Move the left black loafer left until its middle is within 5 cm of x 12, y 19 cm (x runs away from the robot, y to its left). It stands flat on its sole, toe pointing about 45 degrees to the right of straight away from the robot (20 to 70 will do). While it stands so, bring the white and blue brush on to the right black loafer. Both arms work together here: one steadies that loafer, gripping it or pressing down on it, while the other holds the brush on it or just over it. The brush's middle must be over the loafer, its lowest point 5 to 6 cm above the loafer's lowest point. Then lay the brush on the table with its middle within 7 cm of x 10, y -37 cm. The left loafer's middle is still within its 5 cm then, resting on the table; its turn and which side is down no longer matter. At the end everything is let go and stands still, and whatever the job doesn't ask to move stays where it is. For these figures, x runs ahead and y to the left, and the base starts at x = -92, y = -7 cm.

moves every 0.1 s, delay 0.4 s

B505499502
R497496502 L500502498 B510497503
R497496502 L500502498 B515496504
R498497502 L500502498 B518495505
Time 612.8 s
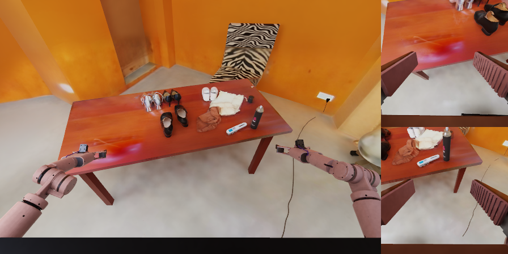C547 R612677385499565576600502499082e614625256 L384682381498568574600501502081e382624254 E500547

R497497502 L500502498 B519495505
R497497502 L500502498 B519495506
R498498501 B519495506
R499498501 B519494505
B519494505
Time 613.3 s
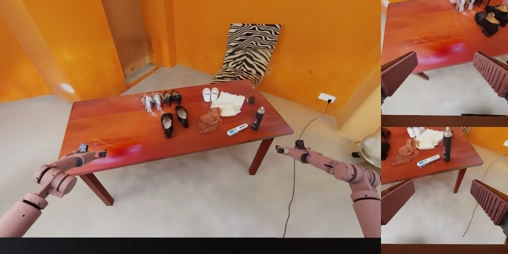C547 R612677385499565576600502499082e614625256 L384681381498568574600501502081e382624254 E500547

B519494505
B519494506
B519494506
B519494505
B519494506
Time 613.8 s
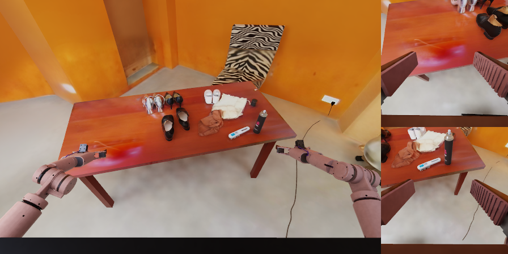C547 R612677385499565576600502499082e614625256 L384681381498568574600501502081e382624254 E500547

B520495505
B520495505
B520495505
B519494506
B519494506
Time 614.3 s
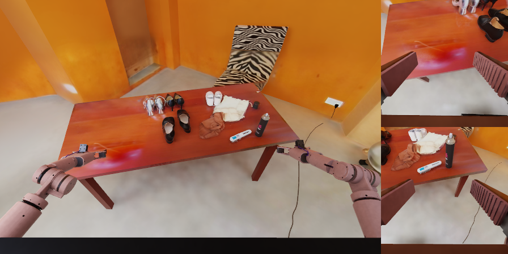C547 R612677385499565576600502499082e614625256 L384681381498568574600501502081e382624254 E500547

B519494506
B519494505
B519494505
B519494505
B519494505
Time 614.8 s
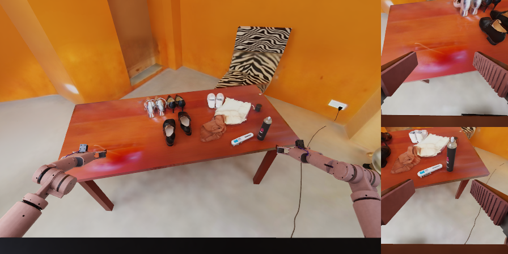C547 R612677385499565576600502499082e614625256 L384681381498568574600501502081e382624254 E500547

B519495505
B519495506
B519495506
B519494506
B519494506
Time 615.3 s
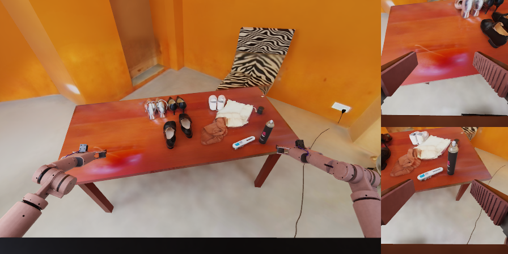C547 R612677385499565576600502499082e614625256 L384681381498568574600501502081e382624254 E500547

B519494505
B520494505
B520494505
B520494505
B519494505
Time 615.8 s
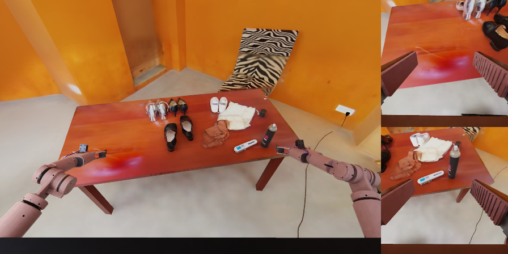C547 R612677385499565576600502499082e614625256 L384681381498568574600501502081e382624254 E500547

B519494505
B519494506
B519495506
B519495506
B519495506
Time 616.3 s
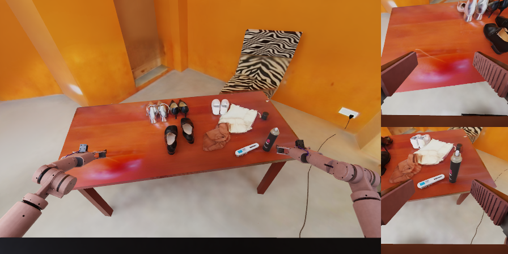C547 R612677385499565576600502499082e614625256 L384681381498568574600501502081e382624254 E500547

B519494505
B519494505
B519494505
B519494505
B519494506
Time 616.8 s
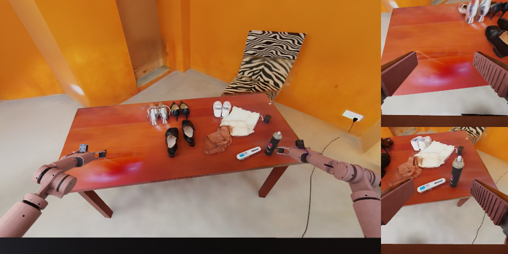C547 R612677385499565576600502499082e614625256 L384681381498568574600501502081e382624254 E500547

B519494506
B519494506
B519494506
B519494505
B519494505
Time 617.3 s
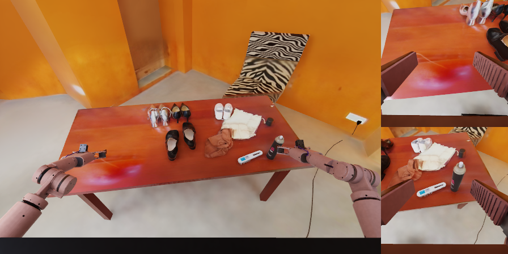C547 R612677385499565576600502499082e614625256 L384681381498568574600501502081e382624254 E500547

B519494505
B519494505
B519494505
B519495506
B519495506
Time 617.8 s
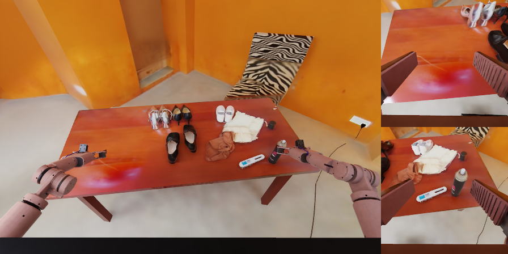C547 R612677385499565576600502499082e614625256 L384681381498568574600501502081e382624254 E500547

B519495505
B519494505
B519494505
B519494506
B519494506
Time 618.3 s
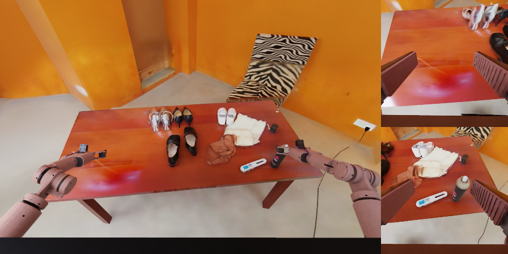C547 R612677385499565576600502499082e614625256 L384681381498568574600501502081e382624254 E500547

B519494506
B519494505
B519494505
B519494505
B519494505
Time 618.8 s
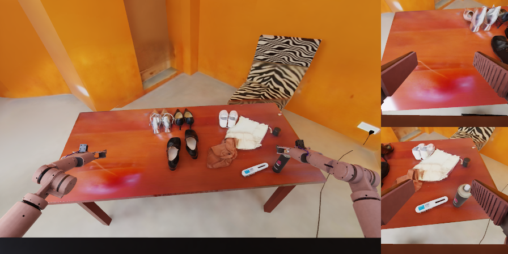C547 R612677385499565576600502499082e614625256 L384681381498568574600501502081e382624254 E500547

B519494506
B519494506
B519494506
B519494505
B519494505
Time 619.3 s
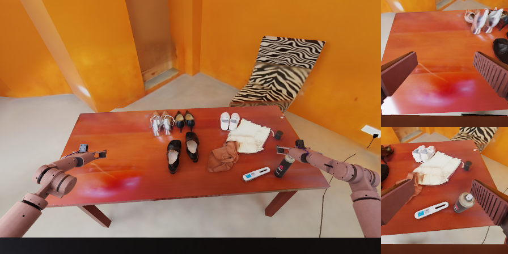C547 R612677385499565576600502499082e614625256 L384681381498568574600501502081e382624254 E500547

B519494505
B519494505
B519494506
B519494506
B519494505
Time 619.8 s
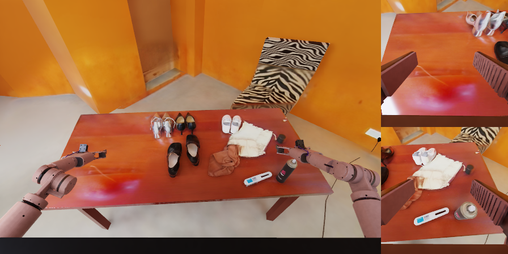C547 R612677385499565576600502499082e614625256 L384681381498568574600501502081e382624254 E500547

B519494505
B519494506
B519494506
B519495505
B519495505
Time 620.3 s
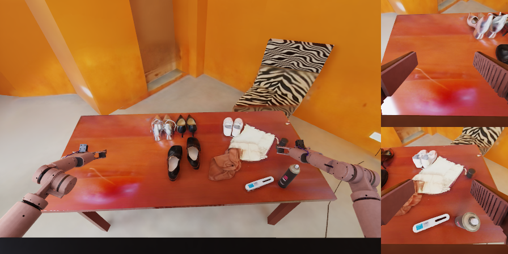C547 R612677385499565576600502499082e614625256 L384681381498568574600501502081e382624254 E500547

B519494505
B519494506
B519494506
B519494506
B519494505
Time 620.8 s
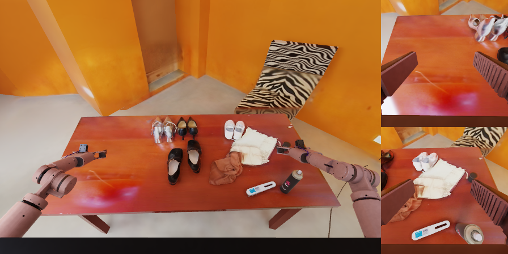C547 R612677385499565576600502499082e614625256 L384681381498568574600501502081e382624254 E500547

B519494505
B519494505
B519494505
B519494506
B519494506
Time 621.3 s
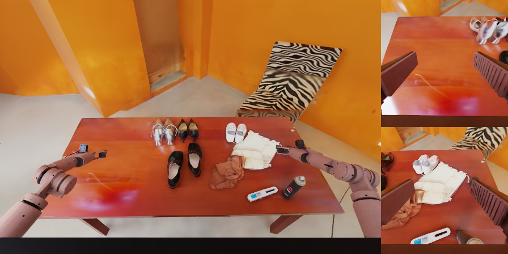C547 R612677385499565576600502499082e614625256 L384681381498568574600501502081e382624254 E500547

B519494506
B519494506
B519494505
B519494505
B519494505
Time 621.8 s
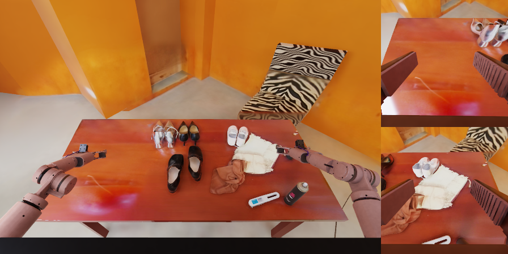C547 R612677385499565576600502499082e614625256 L384681381498568574600501502081e382624254 E500547

B519494505
B519494505
B519494506
B519494506
B519494505
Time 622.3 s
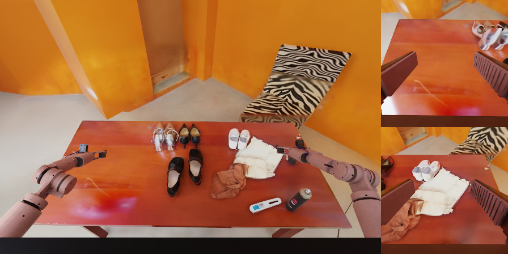C547 R612677385499565576600502499082e614625256 L384681381498568574600501502081e382624254 E500547

B519495505
B519495505
B519495506
B519495506
B519495506
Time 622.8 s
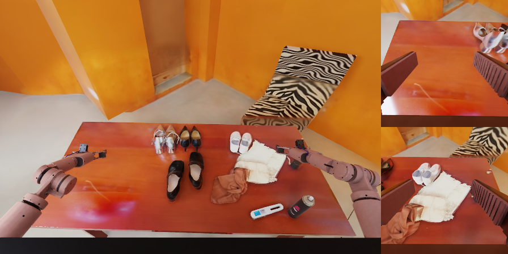C547 R612677385499565576600502499082e614625256 L384681381498568574600501502081e382624254 E500547

B519495506
B519495505
B519495505
B519495505
B519495505
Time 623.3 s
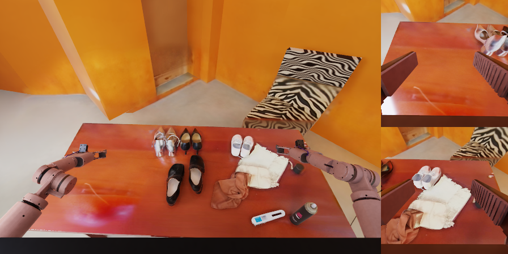C547 R612677385499565576600502499082e614625256 L384681381498568574600501502081e382624254 E500547

B519495505
B519496505
B519496506
B519496506
B520496505
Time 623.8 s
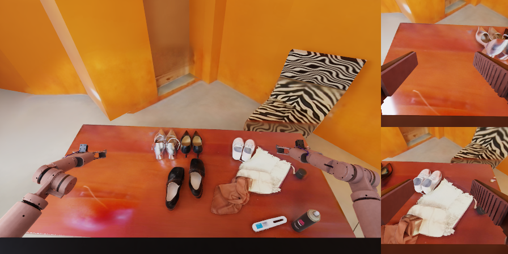C547 R612677385499565576600502499082e614625256 L384681381498568574600501502081e382624254 E500547

B520496505
B520497506
B520497506
B520497505
B519497505
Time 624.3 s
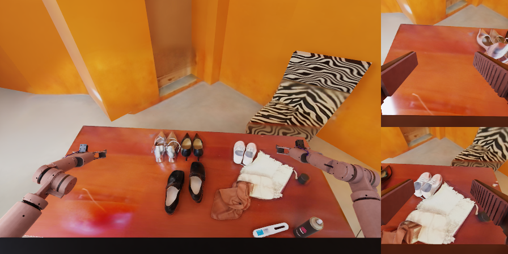C547 R612677385499565576600502499082e614625256 L384681381498568574600501502081e382624254 E500547

B519496506
B519496506
B520496505
B515498504
B510499502
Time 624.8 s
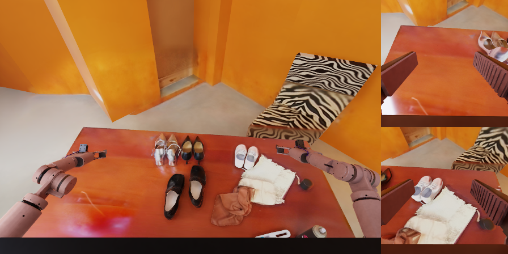C547 R612677385499565576600502499082e614625256 L384681381498568574600501502081e382624254 E500547

B506500501
hold
hold
hold
hold
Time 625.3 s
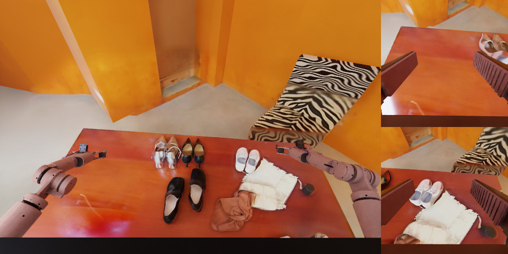C547 R612677385499565576600502499082e614624256 L384681381498568574600501502081e382624253 E500547

R499500493499496499500 L507498497499501499500
R497500487498492498500 L513497494498502499500
R496501473497484497500 L528495487497503497500
R494501461495477496500 L541492481495505496500
R495504454494474494500 L546492478494506495500
R494502453495472493500 L549491477494506495500
R494503452494472493500 L550490476494506495500
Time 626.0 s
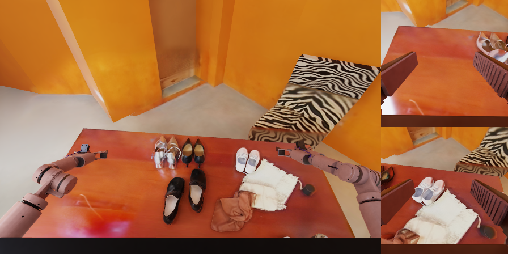C547 R610676381493566575600501509082e621622254 L388680378500569572600499500081e382624253 E500547

R494503452493473494500 L550490477494506494500
R494502452494473495500 L550491477494506494500
R494502453494473494500 L550490477494506495500
R494502453494473494500 L550490477494506495500
R493501453494473495500 L550490478494506495500
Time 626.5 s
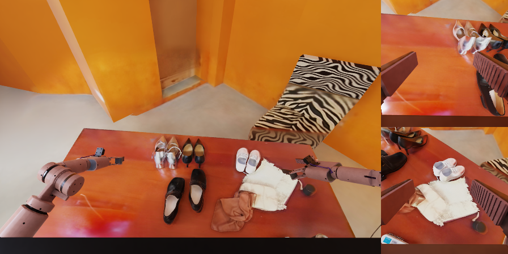C547 R605677356465575556582495558082e652608248 L414676366514577563599490490081e389625251 E500547

R493502453494473495500 L550490477494505495500
R494501454495473494500 L551489477494505494500
R494501454494473494500 L550490477494506494500
R493501454494472495500 L549489477494506495500
R494500462496476496500 L543490480495505496500e507499510
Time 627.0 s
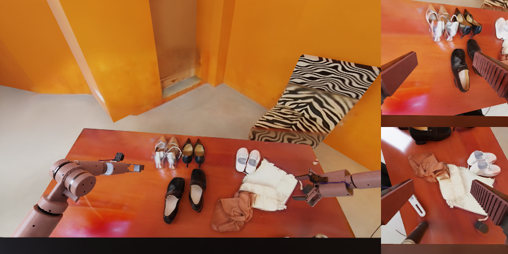C547 R601678329452584523540498592082e665595252 L441672352528582550596479481081e399625252 E500547

R494500466496480496500 L537492484496504496500e500500511
R496500477497486497500 L524495489498504497500
R497499489499492498500 L514496494499502498500
R499500494499496499500 L506499497
L502499499e495500505
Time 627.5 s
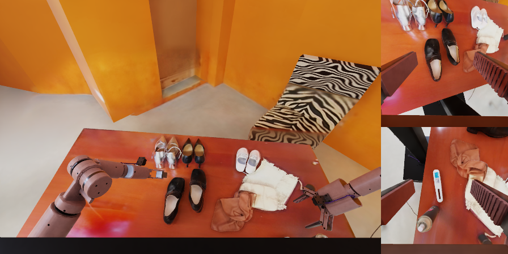C547 R597679304457590490491507599082e668589260 L466667340541583538591467475081e408624255 E500547

Le495500505
hold
hold
hold
R499506500e500506499 L500507500e500506502
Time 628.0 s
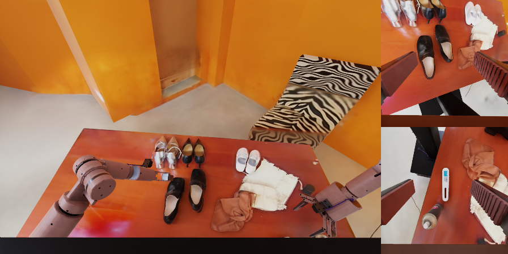C547 R597679299461591483480509598082e668590263 L472666338543583535590464473081e408624257 E500547

R500513500e501513499 L500514500e500513502
R500518500e500517498 L500518500e500516501
R499517500e501517499 L499516500e502518502
R500519500e501519499 L500518500e501520502
R501518500e501517499 L500518500e500518502
R501518500e501517499 L500518500e501518502
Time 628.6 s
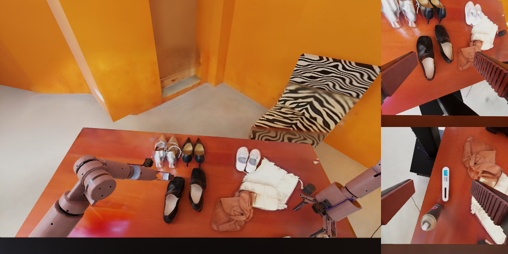C547 R597680299461591483480509597082e667590263 L472666338544583535589464473081e408624257 E500547

R500518500e500517499 L500518500e501517501
R500518500e500518499 L500518500e501517501
R500517501e501517499 L500518500e501517502
R500518500e501517499 L500518500e500518502
R500518500e500517498 L500517500e500517502
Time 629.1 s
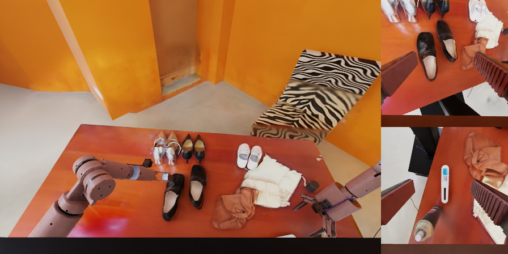C547 R597679299461590483480509597082e667590263 L472666338543583535589464473081e408624257 E500547

R500518500e500518498 L500518500e501517501
R500518500e501517499 L500518500e501518501
R500518500e501517499 L500518500e500518502
R500517500e500517498 L500518500e500517502
R500518500e500517498 L500518500e501517501
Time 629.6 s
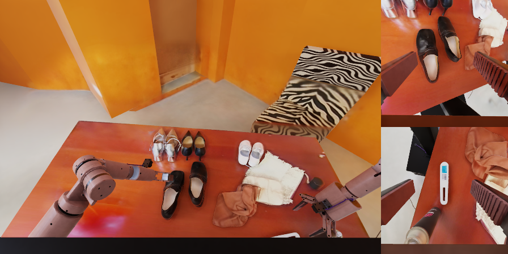C547 R597679299461590483480509597082e667590263 L472666338544583535589464473081e408624257 E500547

R500518500e501517499 L500518500e501518501
R500518500e501517499 L500518500e501518502
R500518500e500518498 L500518500e500517501
R500518500e500517498 L500517500e500517501
R500518500e501517499 L500517500e501518502
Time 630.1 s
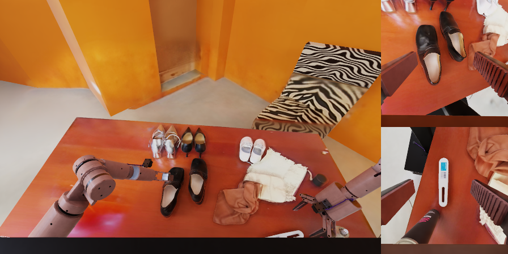C547 R597679299461590483480509597082e667590263 L472666338544583535589464473081e408624257 E500547

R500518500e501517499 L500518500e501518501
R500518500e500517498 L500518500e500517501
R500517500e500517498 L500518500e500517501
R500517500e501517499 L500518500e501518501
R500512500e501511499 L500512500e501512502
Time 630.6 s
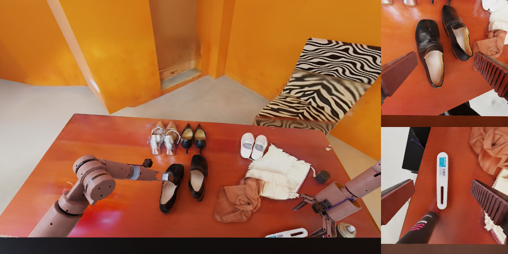C547 R597679299461590483480509597082e667589264 L472666338543583535589465473081e408624257 E500547

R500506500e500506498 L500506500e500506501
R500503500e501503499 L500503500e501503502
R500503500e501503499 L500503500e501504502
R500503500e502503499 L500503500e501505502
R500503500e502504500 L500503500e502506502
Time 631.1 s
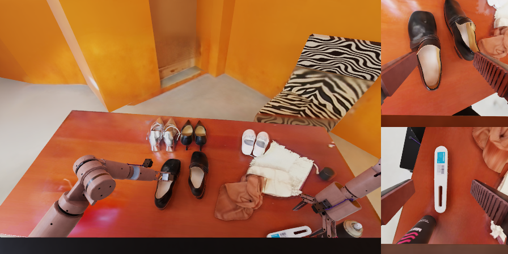C547 R597679299461590483480509597082e667590263 L472666338544583535589464473081e408624257 E500547

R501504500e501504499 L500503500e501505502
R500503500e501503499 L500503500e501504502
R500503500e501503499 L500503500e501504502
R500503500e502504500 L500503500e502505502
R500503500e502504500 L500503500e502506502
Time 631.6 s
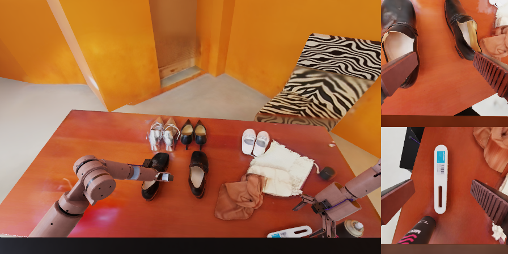C547 R597679299461590483480509597082e667590263 L472667338543583535589464473081e408624257 E500547

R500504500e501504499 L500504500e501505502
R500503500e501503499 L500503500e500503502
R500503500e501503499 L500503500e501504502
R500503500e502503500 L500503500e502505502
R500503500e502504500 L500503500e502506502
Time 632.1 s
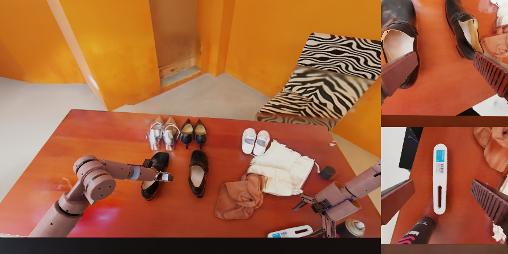C547 R596679299461590483480509597082e667590263 L472667338543583535590465473081e408624257 E500547

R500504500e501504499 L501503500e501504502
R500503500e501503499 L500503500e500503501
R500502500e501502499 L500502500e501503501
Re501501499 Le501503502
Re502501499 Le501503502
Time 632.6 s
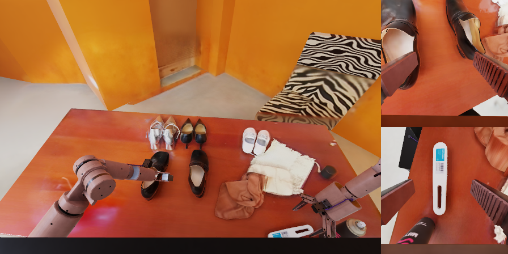C547 R597679299461590483480509597082e667590263 L472667338543583535590465473081e408624257 E500547

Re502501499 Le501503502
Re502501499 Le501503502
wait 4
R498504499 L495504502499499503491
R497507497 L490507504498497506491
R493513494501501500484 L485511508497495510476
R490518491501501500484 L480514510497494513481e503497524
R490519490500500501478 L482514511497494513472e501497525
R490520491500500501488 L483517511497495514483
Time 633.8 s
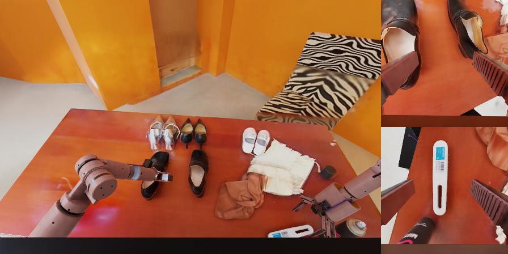C547 R596681299461591483480510597082e667591263 L470668338540585534591467474076e408624259 E500547

R491519494500500500493 L492522509499497507491
R493518496 L501526507
R496515498 L502526503e490502505
R498512499 L502524503e490501507
R499507501 L501517503
